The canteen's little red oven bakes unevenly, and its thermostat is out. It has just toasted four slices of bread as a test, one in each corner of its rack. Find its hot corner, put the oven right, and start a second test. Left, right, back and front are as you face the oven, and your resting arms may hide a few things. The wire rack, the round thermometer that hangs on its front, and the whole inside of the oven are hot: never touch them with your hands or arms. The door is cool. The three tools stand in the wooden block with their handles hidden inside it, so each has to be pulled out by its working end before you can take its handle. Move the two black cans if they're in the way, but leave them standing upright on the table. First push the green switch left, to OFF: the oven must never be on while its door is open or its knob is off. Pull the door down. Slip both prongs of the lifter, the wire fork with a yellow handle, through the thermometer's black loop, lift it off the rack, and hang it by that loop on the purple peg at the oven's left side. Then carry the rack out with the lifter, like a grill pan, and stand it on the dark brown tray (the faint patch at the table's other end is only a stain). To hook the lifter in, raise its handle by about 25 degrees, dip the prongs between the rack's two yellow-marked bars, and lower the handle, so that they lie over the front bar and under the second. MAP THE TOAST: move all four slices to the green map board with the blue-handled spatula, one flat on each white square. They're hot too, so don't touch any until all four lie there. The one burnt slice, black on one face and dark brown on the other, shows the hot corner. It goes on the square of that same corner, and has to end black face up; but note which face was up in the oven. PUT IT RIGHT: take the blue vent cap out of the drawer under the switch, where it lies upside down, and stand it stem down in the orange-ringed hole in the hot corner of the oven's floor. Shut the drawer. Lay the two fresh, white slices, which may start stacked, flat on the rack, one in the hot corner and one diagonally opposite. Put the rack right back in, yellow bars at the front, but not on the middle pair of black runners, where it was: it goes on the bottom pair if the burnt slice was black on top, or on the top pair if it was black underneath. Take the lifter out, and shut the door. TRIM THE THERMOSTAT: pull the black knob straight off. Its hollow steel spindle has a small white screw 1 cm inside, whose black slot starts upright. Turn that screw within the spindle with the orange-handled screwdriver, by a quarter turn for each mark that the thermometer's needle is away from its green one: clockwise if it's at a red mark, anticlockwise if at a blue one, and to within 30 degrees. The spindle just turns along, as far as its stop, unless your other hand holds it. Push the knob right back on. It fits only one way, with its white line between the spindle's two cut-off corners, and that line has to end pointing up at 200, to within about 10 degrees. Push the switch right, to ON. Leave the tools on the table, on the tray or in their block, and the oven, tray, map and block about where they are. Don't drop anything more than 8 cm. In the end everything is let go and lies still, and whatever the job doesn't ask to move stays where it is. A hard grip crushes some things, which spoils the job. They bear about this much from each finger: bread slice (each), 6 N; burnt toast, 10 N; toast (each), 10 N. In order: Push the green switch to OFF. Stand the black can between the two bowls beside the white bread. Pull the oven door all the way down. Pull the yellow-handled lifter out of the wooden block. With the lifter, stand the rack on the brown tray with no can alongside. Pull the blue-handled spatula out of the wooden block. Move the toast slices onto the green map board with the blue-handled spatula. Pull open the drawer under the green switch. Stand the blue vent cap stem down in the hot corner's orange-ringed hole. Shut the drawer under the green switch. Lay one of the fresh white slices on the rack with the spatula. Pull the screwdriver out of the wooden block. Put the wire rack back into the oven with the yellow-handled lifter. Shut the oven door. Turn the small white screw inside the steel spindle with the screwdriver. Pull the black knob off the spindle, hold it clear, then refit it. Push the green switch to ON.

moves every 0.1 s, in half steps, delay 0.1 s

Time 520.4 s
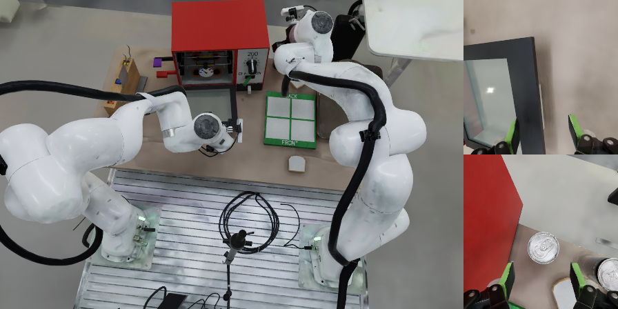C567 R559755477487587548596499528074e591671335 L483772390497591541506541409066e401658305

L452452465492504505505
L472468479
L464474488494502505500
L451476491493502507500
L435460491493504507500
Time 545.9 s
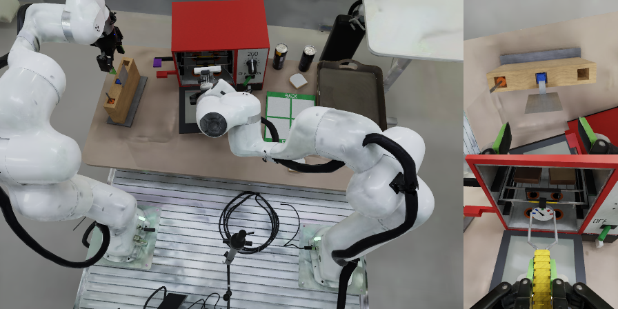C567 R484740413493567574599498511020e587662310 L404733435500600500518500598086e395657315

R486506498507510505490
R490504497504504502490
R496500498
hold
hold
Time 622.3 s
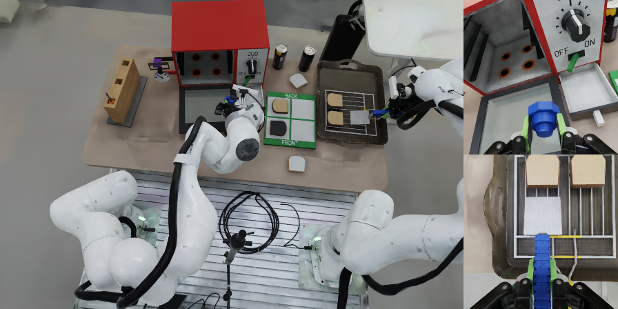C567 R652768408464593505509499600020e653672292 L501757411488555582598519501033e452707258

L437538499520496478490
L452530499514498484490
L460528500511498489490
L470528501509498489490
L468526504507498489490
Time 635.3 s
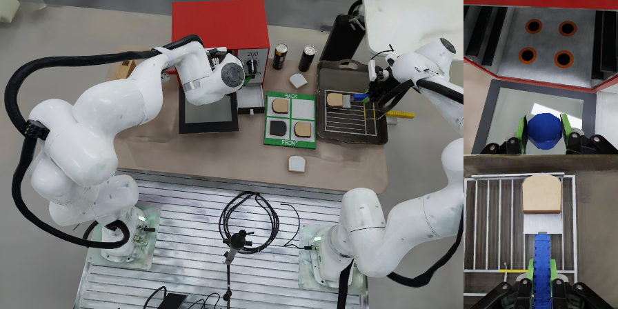C567 R637776431459591504510501599020e655679315 L488757431476582552594506533045e417659327

R478508500501500510490 L489498525533492510490
R498496500502500516490 L484504522533494510490
R504486500503500524490 L486506520534496512490
R491470495503500524490 L482510516534496512490
R469460489504500518490 L482510518533496510490
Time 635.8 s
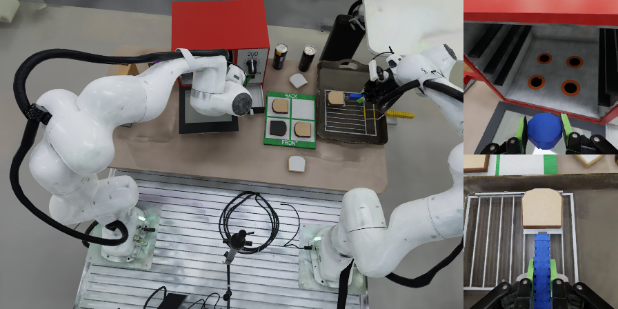C567 R636775431445583505511501599020e659682314 L484757437466560572592505540045e416661334

R436472483 L480514518529498509490e507510531
R429490478500502498490e481474478 L482514516525498509490e511512527
R433504477499502494490 L483512512523498510490
R436500481501500494490 L485512512521500508490
R444502482499500494490 L483516514519500506490
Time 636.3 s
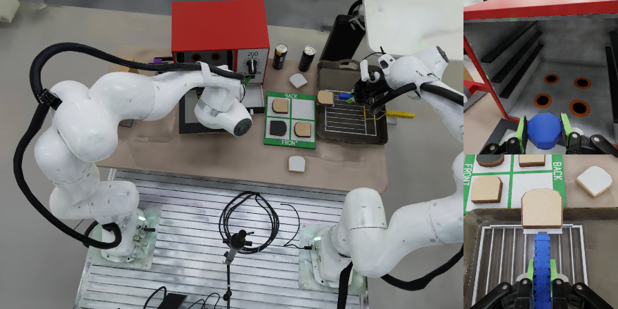C567 R619771427445583505510500600020e658679310 L479760441461539583591502542045e417664343

R450502483500500496490 L483512512517500506490
R462502488500500496490 L489510507513500507490
R477500492 L494506505508500503490
R479502494 L492504505506500501490
R481502494 L492504505506500503490
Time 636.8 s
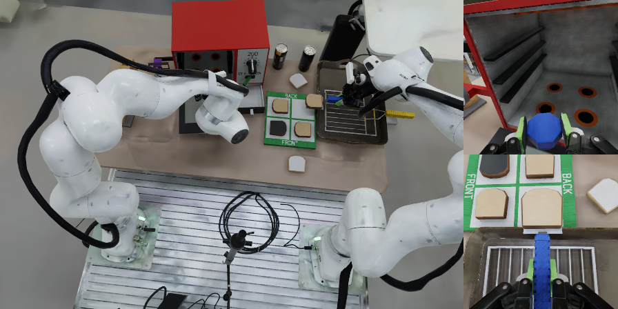C567 R610772424447585504509501600020e654676309 L477761444459528587591500542045e418667348

R481502494502500498490 L492508503504500504490
R485502494 L496508500504500504490
R485502494 L496504502
R485502494 L496504500504500502490
R485502496500500498490 L494504501504500502490
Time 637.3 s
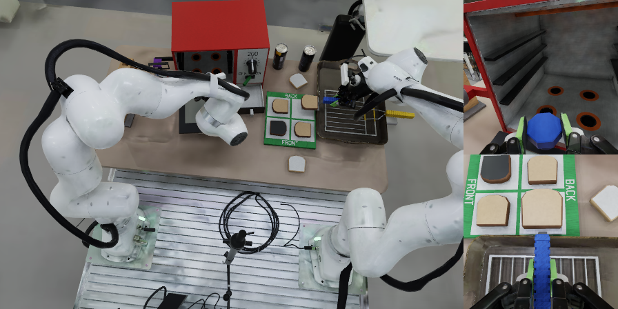C567 R605772423448585505509500600020e653675309 L476762445459524588591499542045e419668351

R490500497 L494504501
R496502498 L496504500
hold
hold
hold
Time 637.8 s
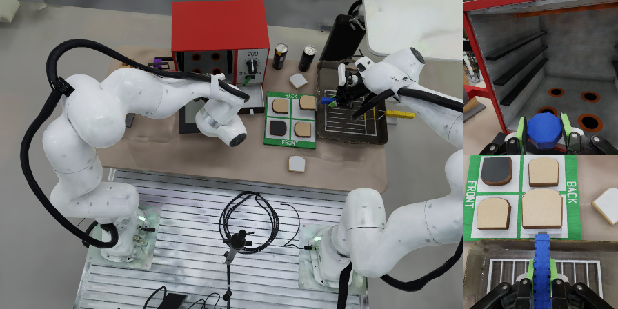C567 R604772423449586504508500600020e650673310 L475763445459523588591499542045e419668352

hold
R496504498499500490490 L490508521500502502490
R490508501498500480490 L483512542
R482514504496502466490 L477518561498502502490
R479516506498502462490 L479516563
R486502504498500462490 L485508550
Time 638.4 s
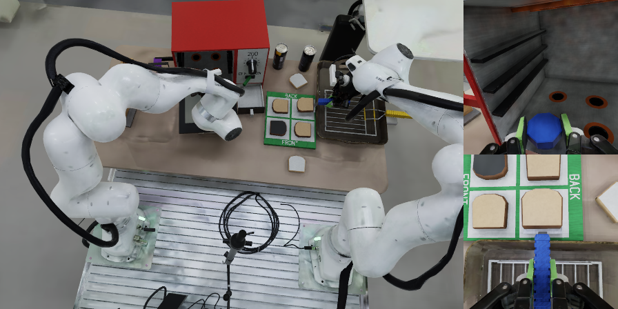C567 R601774423467594503509500600020e640668311 L471765455459522589591501541045e417670356

R490486503496500466490 L488506538
R522472500496502468490 L489502529498502500490
R550468497497500470490 L489504529
R564464493497500476490 L492502519
R552460494498500480490 L499502506
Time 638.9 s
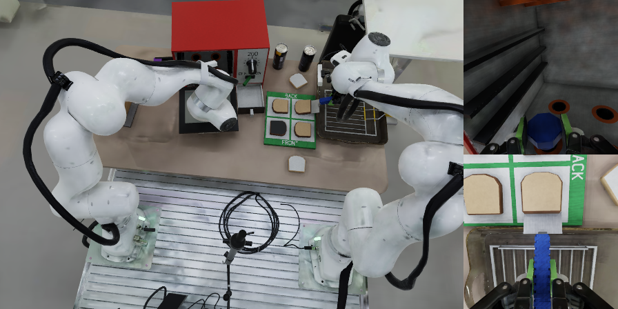C567 R607769423493600500509500600020e625662311 L468767463460523589591501541045e415672359

R544450497499502494490 L502500496
R542444497501504508490 L500498498
R530460499501502512490
R508470503499504488490
R481474512496506466490
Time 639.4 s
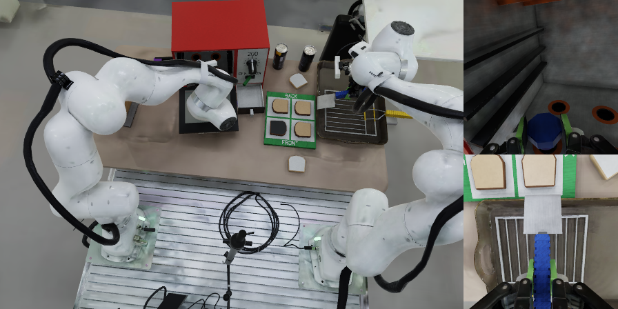C567 R617758423494600501511500599020e626662307 L468767463460523589591501541045e415672359

R455462527500510460490
R451464530502512468490
R466478522502510480490
R463490528502506486490
R456494541503504494490
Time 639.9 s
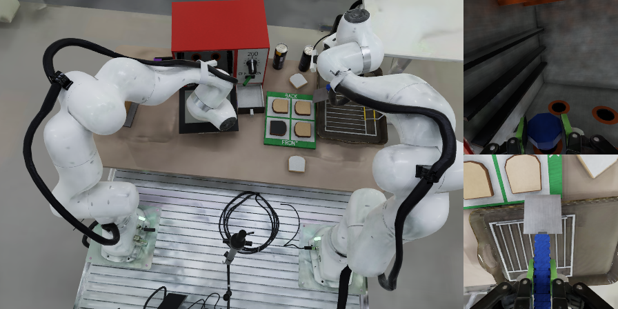C567 R605752429520598501519495598020e604661313 L468767463460523589591501541045e415672359

R447496550503504494490
R465498532501504494490
R490504539500498504490e458522535
R508506555500492514490e479526549
R513512577498492514490
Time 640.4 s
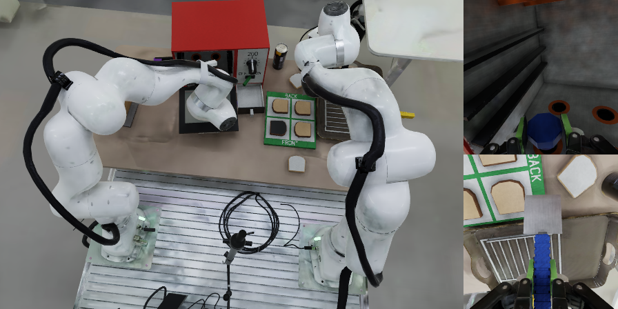C567 R599752441518598504518493598020e585666320 L468767463460523589591501541045e415672359

R497514549496496504490
R506508538497492506490
R528502533497490512490
R545506541496492515490
R528510537495492509490
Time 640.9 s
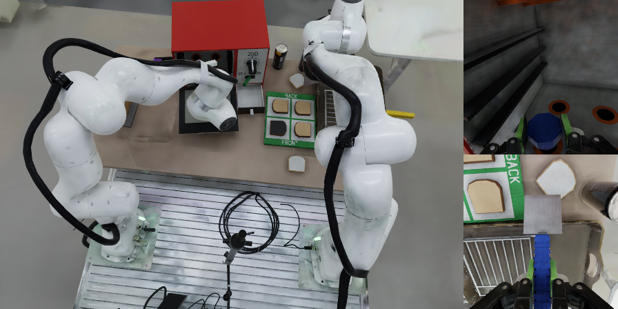C567 R605756452510600502512497599020e582672332 L468767463460523589591501541045e415672359

R503506528498494504490
R508500519498496504490
R518500514498496504490
R516502514498496504490
R509502513
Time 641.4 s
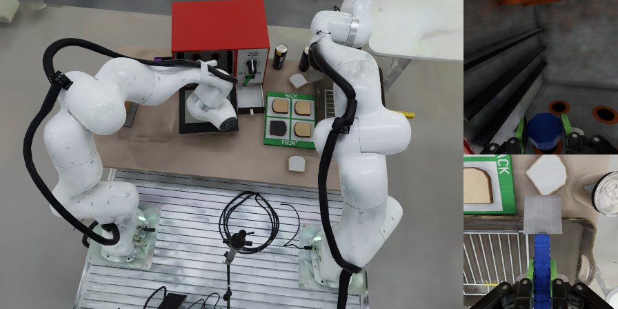C567 R608758457506600500507499600020e584677340 L468767463460523589591501541045e415672359

R507502509498498502490
R509500511498498504490
R509500511498498504490
R509500509
R500498504
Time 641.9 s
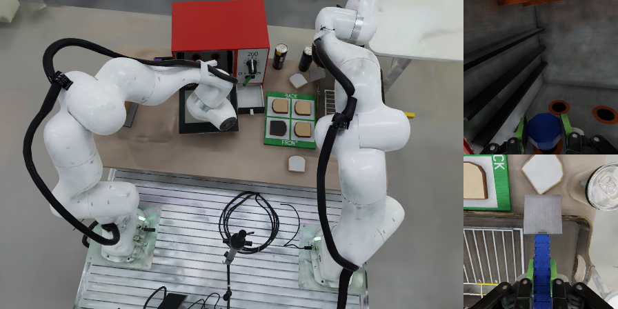C567 R610759460504600500506500600020e585679343 L468767463460523589591501541045e415672359

hold
hold
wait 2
R496498502499500494490 L500508500496500496490
R492500503498498486490 L500518500493502495490
R485500506497498476490 L498518502494502497490
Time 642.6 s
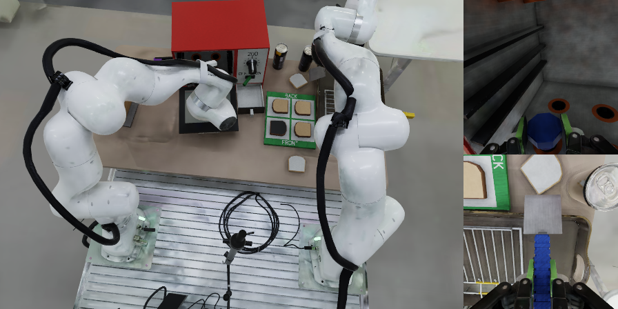C567 R609758460507600499505500600020e583680343 L468768463461526588592500540045e415672359

R481500506499500470490 L498518502
R481498508498500468490 L502512500498500500514
R483500508498500468490 L500510500500498500512
R487498507499500472490 L500506498500498500512
R487498506499500474490 L502502500500500500506
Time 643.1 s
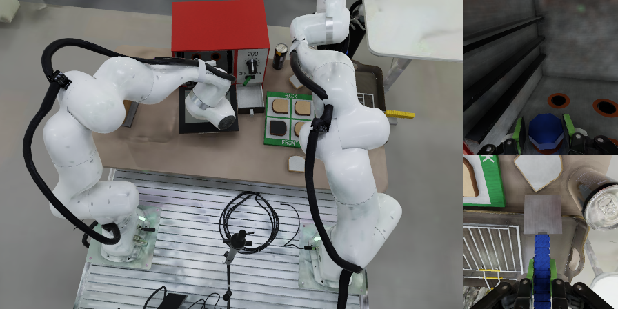C567 R604759462533594498504501600020e574686344 L468770463461527588592501540057e414673360

R488504501500500480490
R488512501500500482490
R490520501500500484490
R490518503500500484490
R484514502500494504490
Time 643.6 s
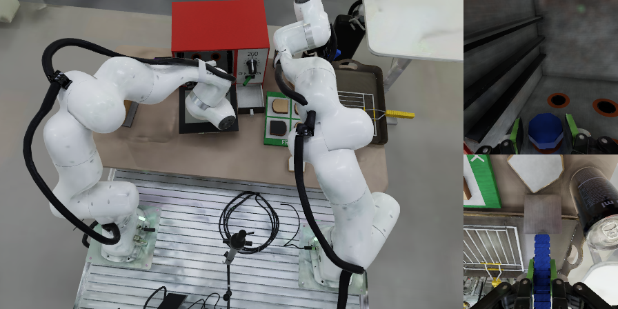C567 R600763463548588498504500600020e569689345 L468770463461528588592501540057e414673360

R482512500500488522490
R481518494500490538490
R485522492500492538490
R479528492500494538490e548466495
R481526492500496538490e550470497
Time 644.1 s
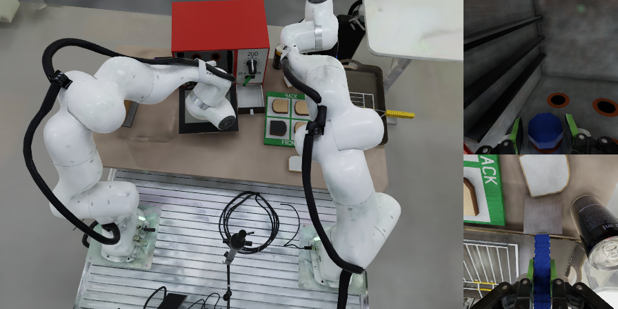C567 R595767461522598500497501600020e574684343 L468770463461528588592501540057e414673360

R478526486500502540490
R476528485502506538490
R483520488502504522490
R485516488502504516490
R483512488500506516490
